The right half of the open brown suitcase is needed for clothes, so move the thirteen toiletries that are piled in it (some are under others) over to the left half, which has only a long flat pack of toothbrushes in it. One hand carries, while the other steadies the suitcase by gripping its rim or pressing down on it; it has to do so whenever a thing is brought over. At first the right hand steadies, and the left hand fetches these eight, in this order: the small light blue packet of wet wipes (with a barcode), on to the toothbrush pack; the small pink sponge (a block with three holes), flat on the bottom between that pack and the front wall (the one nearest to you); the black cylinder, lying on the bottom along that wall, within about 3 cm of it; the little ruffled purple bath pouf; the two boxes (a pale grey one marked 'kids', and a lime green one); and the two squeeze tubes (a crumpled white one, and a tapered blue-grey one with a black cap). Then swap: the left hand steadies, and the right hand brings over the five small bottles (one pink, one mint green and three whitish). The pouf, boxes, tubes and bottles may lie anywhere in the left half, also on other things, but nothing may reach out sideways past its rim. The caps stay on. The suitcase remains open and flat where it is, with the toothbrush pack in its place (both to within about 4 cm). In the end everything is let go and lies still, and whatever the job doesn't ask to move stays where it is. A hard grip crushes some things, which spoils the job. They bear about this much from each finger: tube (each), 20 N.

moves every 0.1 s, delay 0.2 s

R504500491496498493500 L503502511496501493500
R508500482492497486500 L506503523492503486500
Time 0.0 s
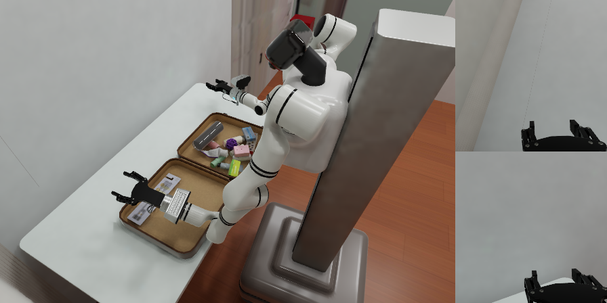C546 R484696566427505568568514572062e569649491 L419671384408470527535475591062e518648354

R520498479488497483500e574516460 L512503525490504481500e542488442
R524496475486496481500e543513437 L514504524489504479500e542489459
R519493470486490485494e525507447 L516505525491505480500
R515500479491497487494e510502471 L510504512496502489500
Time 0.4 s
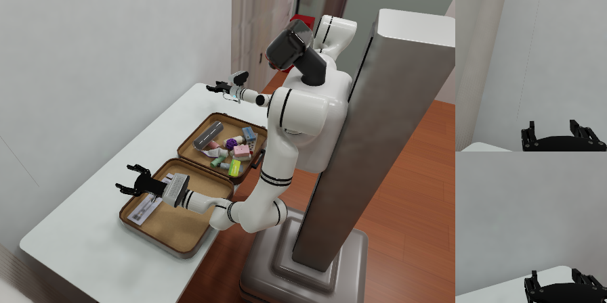C546 R484697563428519566569508572062e584653487 L420672392406486530533479592062e527647341

R516507486494501484500 L510505513496502488500
R511502481494499481500 L512505520492502484500
R514495483494498481500 L519500530498507486500
R508500488495499490500e511497523 L516502525501502486500e524506541
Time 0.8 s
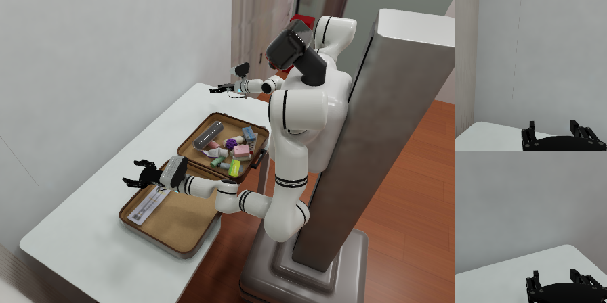C546 R489696552429545554564509576057e590654474 L424674399407513534533488594062e541646340

R506499488495498491500e512494536 L512504518492499485500
R515499489495495484500 L511505516485498482500
R512495483492495483494 L513504514481497479500e468507503
R508495479491495484494 L510501503479494478500e453508508
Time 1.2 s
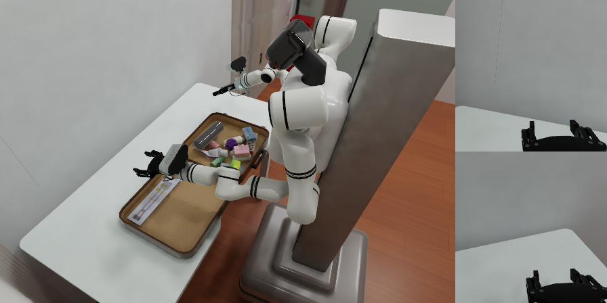C546 R493696545438563547563504577057e592653482 L431675412415527545541480589062e550650355

R508495480491496484494e479486541 L509495498479493481500e442507515
R508495479491496484500e475483541 L514493510484498483500e437503522
R508493482492495484500 L519494522489503484500
R508494481491495485500 L521496527491505485500
